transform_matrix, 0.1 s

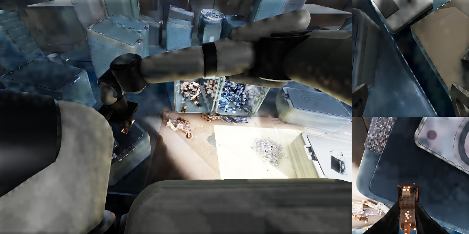R 363 232 173, 8 1 -100, 27 96 3, 16. L 194 480 302, -21 -31 -93, -82 58 0, 89. Base. Camera 64 61 531, 68 0 -73, -1 -100 -1
right matrix: -0.958 0.275 0.080 0.363 0.276 0.961 0.006 0.232 -0.075 0.027 -0.997 0.173; gripper: 0.016
left matrix: -0.535 -0.818 -0.211 0.194 -0.759 0.575 -0.306 0.480 0.371 -0.004 -0.929 0.302; gripper: 0.089
base: 0.000 0.000 0.000

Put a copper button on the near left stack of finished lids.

right matrix: -0.961 0.264 0.079 0.359 0.266 0.964 0.009 0.240 -0.074 0.030 -0.997 0.169; gripper: 0.012
left matrix: -0.535 -0.818 -0.209 0.194 -0.759 0.575 -0.306 0.480 0.371 -0.005 -0.929 0.301
